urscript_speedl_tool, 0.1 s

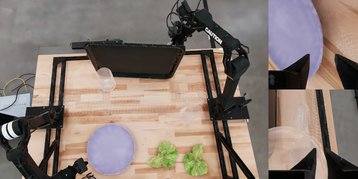R 194 846 525, -39 92 0, 7 4 100, 10. L -261 931 -93, 48 82 32, -70 58 -42, 33. Camera 1003, -1 95 30, 100 1 0

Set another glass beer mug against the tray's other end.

speedl(in_tool([0.107, -0.037, 0.099, 0.10, 0.00, -0.24]), a=5) # right
rq_move(255) # right
speedl(in_tool([0.000, 0.000, 0.000, 0.00, 0.00, 0.00]), a=5) # left
rq_move(145) # left
